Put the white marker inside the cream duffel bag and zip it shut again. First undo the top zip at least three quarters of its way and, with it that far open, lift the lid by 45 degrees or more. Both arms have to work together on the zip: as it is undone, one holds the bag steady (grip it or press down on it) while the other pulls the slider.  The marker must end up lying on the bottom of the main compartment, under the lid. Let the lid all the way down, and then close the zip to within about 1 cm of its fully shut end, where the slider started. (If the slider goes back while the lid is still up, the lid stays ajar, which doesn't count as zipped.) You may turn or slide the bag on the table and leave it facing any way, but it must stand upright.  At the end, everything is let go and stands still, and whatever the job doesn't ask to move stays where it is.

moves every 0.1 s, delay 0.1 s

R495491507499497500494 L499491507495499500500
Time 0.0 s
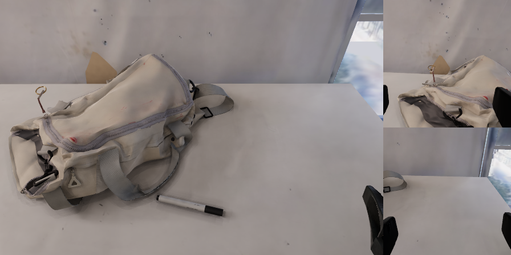C540 R566567299505514599600492496099 L418558303502501600600499498099

R490482515497494500494 L499482513489499501500
R479470533496490500486 L498470532481498501489
R470459547497487500489 L497463547476497502489
R461464559497485500484 L495470563474497502486
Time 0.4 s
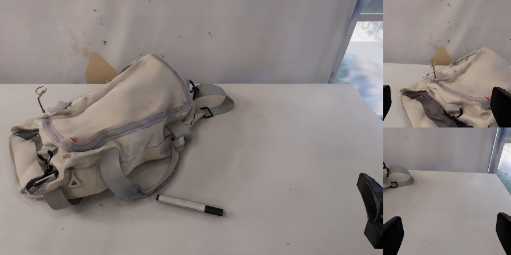C540 R562564305498522598600493504086 L417552309501516599600500499091

R457473564497485500489 L494479571474497502491
R452488564497486500483 L493495575475497501488
R450497563497487501488 L492505575476498501492
R446509559498487500484 L492518574478498500488
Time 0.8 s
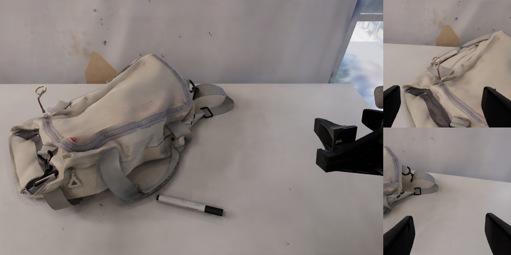C540 R549558325482529594598493521064 L416546332497544590600502502075

R444516555498487501489 L492525572479499500492
R443524549498487501484 L491536568480499499488
R442530545498488501489 L491539565481499500492
R442536538498488501484 L492540554484499500491
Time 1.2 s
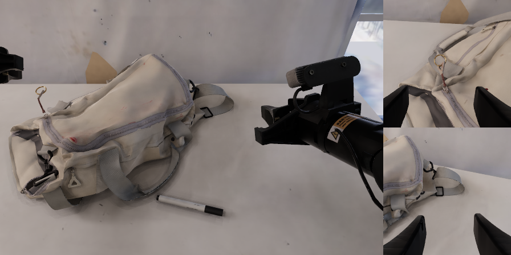C540 R532567342469536588594495534043 L413557356495566575600504503060

R442541533498488501488 L493539545486499499494
R443546526498489501484 L494529531490499499495
R443549522498489501489 L495521522493499500500
R450546515499490501487 L498510513497499500500
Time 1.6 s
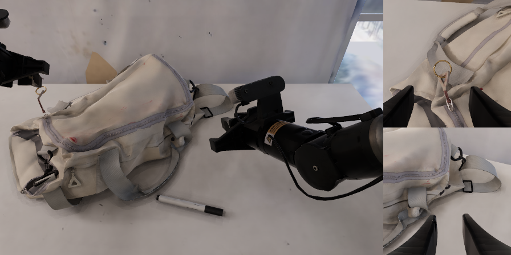C540 R516581352460540583589497545024 L412569369495577564600504503052

R457541510499492501492 L499503507
R468529506500494501494 L500498504
R476519504501495501500 L500497503
R486508503502497502500 L500497503
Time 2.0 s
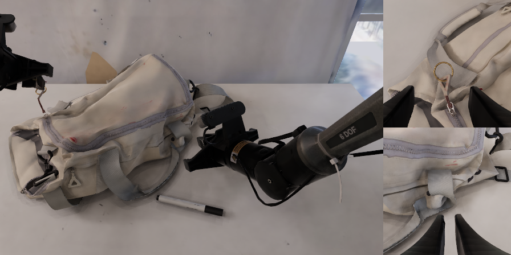C540 R502599355453544577585498553009 L411572371494579561600505504052

R491501503502498502500 L500498503
R494497502 L500498503
R494496502
R495496502
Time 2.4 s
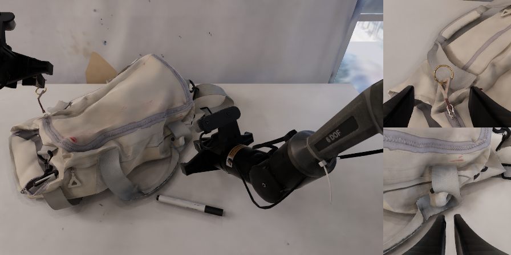C540 R501601356452544576584499554008 L411572372494578562600504504052

R495496502
R496497502
R497498501
hold
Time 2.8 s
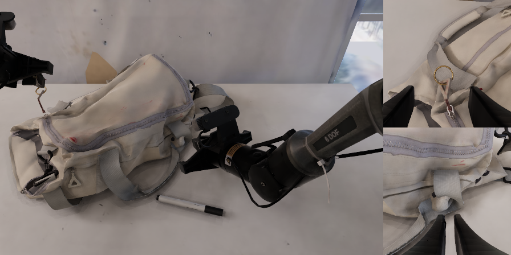C540 R500600356451542576584499555008 L411572372494578562600504504052

hold
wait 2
R494501511504503502500 L500508508499501500500
R487502522507507504500 L499517516
R483502530510509505500 L499522520498501500500
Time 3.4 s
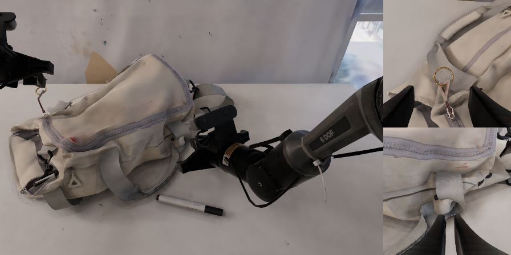C540 R499600357450541576584499555008 L411572373494579562600504504052

R485502533511511506500 L499522521
R492501523508508504500 L499512516
R494501520507508503500 L500509514
R494502519507507503500 L500507513
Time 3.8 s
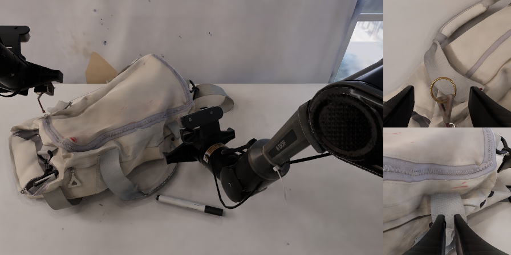C540 R493602367456529585589499546008 L411581378494581558600504504052

R492502519507507503500 L500507513
R496502514505506502500 L500505510
R499504509503504501500 L500501507
R500506507502502500500 L500498505
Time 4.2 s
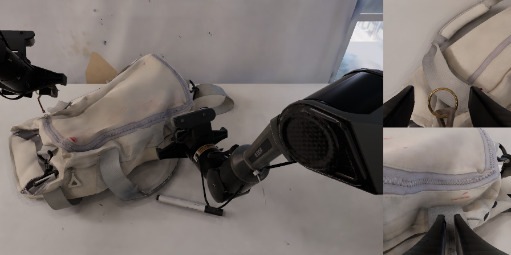C540 R490603372460522589591499541008 L410584381494581558600504504052

R501508505 L500496504
R501506504 L500496503
R502505503 L501497503
R502507502 L501497503
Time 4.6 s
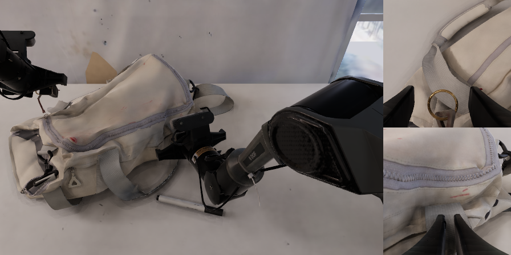C540 R489605373461520590592499540008 L410584381494581559600505504052

R502510502 L500497502
R502511501 L500498501
R503511500 L500499500500500499460
R503511499497501498500 L500500500500500499460
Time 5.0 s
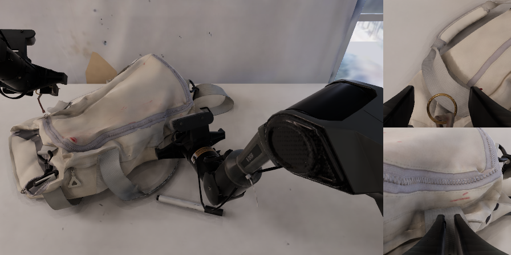C540 R489605374461517590592499540008 L411583382495580560600505503044

R503512499497501498500 L500500500500500500464
R503512499497501498500 L499499500500499500478
R503512499497501498500 L499499500500499500478
R503511499497501498500 L499500500500500500478
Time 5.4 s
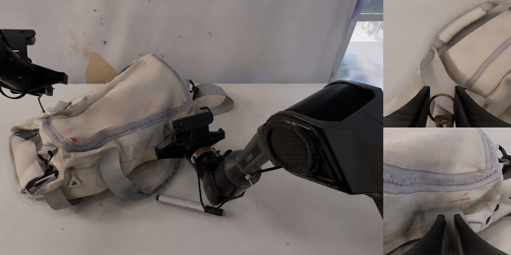C540 R489604374461517590592499540008 L411583382495580560600504503023

R503510499497500498500
R503510498497500498500
R502509498497500498500
R502509498497500498500
R502508498
R502507499
R501506499
R501506498
R501506498
R501505498
R501505499
R501505499
R501505499
R500504499
R500504499
R500504499
R501504499
R501504499
R500504499
R500504499
R500507499 L504494489
R501509499 L508488478501501500490
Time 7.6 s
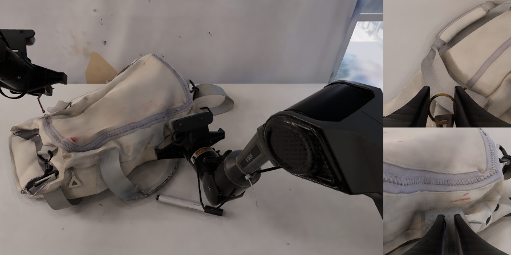C540 R489605374461517590592499540008 L411583382495580560600504503023

R501508499 L517484458501503500490
R500508499 L525483444501505500490
R500508499 L531488442501507500490
R500508499 L531490446501508500490
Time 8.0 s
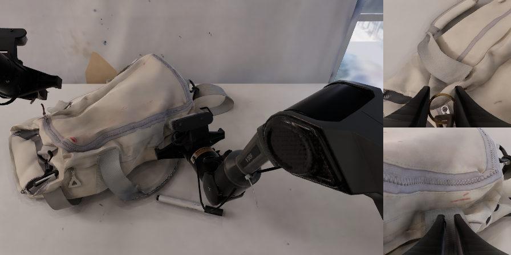C540 R489605374461517590592498540008 L415578369497579561600504500023

R501508499 L531492453501508500490
R501508499 L533493456500509500490
R501508499 L535493458500511500490
R500508499 L536493459500511500490
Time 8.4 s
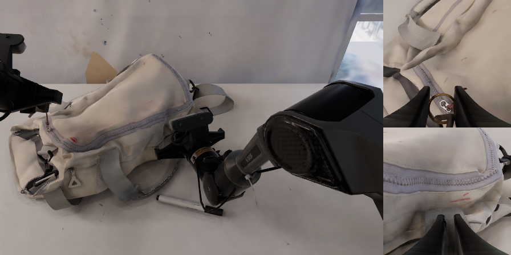C540 R489605374461517590592498540008 L424574353503578562599504490023

R500508499 L538493460499513500490
R500508499 L539493461499514500490
R501508499 L542495465499515500490
R501508499 L544497469500516500490
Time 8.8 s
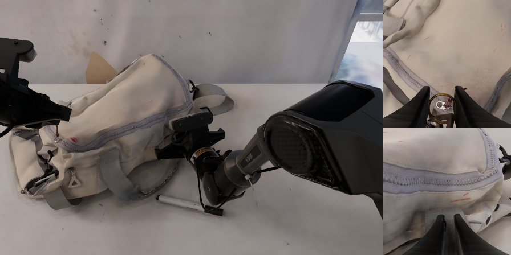C540 R489605374461517590592498540008 L436572341511579561597504477023

R501508499 L547501483500515500490
R500508499 L548503495499515500490
R500508499 L545503513499511500490
R500508499 L543502527499509500490
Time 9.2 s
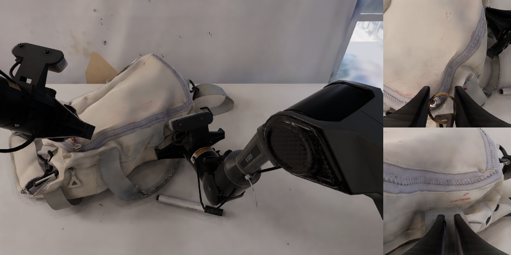C540 R489605374461517590592498540008 L451573337521579557592504461023

R501508499 L540501534498506500490
R501508499 L538500536497505501490
R501508499 L539500534495504502490
R500508499 L541501532495505502490
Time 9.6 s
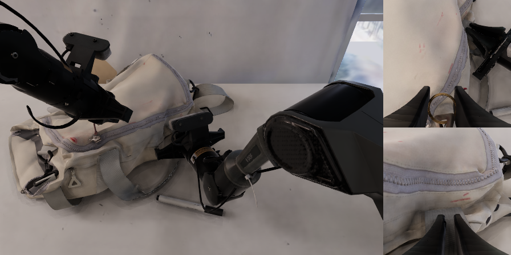C540 R489605374461517590592498540008 L461574347523581554589504455023

R500508499 L541503532495505502490
R500508499 L540505532495504502490
R501508499 L537508534495503502490
R501508499 L534510536496503502490
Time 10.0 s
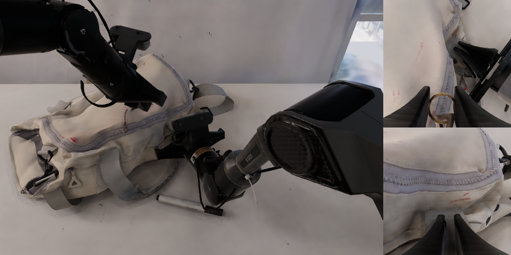C540 R489605374461517590592498540008 L473576358523585547587504451023

R501508499 L527511538497501501490
R500508499 L522511538
R500508499 L517511538499499500490
R500508499 L513510539499498500490
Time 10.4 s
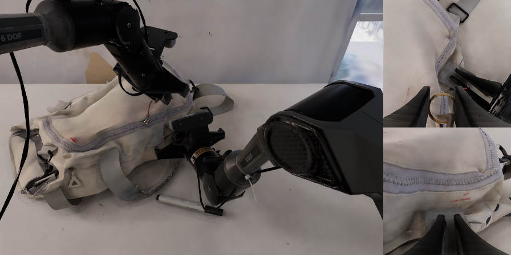C540 R489605374461517590592498540008 L482582371521588543587504450023

R501508499 L509508538501498499490
R501508499 L507506536503497498490
R500508499 L509503534506498496490
R500508499 L510503534508498496490
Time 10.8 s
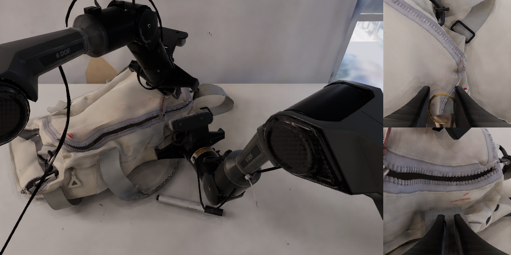C540 R489605374461517590592498540008 L487587384521588543587503451023

R500508499 L515501531510500495490
R501508499 L520498529512501494490
R501508499 L526493527515502492490
R501508499 L531489525518503490490
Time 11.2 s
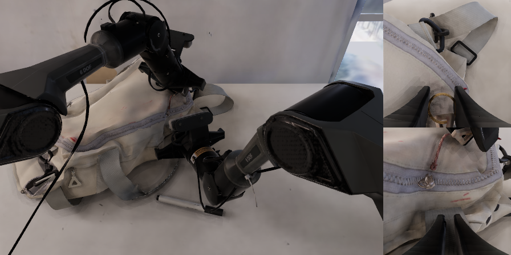C540 R489605374461517590592498540008 L492590393524584549587503451023

R500508498 L524482526517502491490
R500508498 L514479526515500492490
R501508499 L500478524511498494490
R501508499 L489477523509496495490
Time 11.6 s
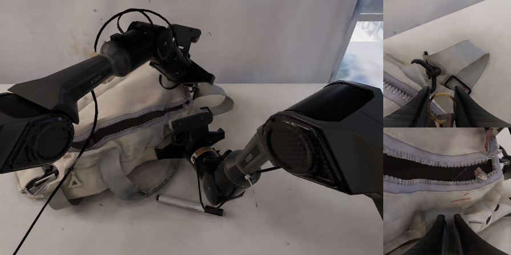C540 R489605374461517590592498540008 L498587401532573561587503451023

R501508499 L480477523508495496490
R500508498 L476479523508495496490
R501507499 L477482520507495497490
R501507499 L481483517506496497490
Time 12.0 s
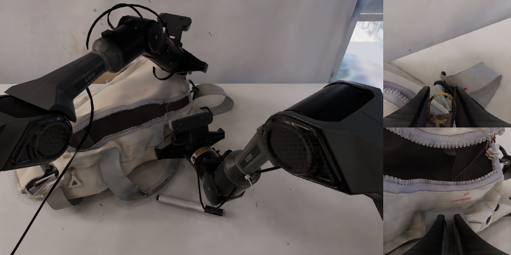C540 R489605374461517590592498540008 L493582408532566568589504455023

R501508499 L487486512505497498490
R500508498 L491487509504498498490
R500507498 L495491505503499499490
R501508499 L497493503
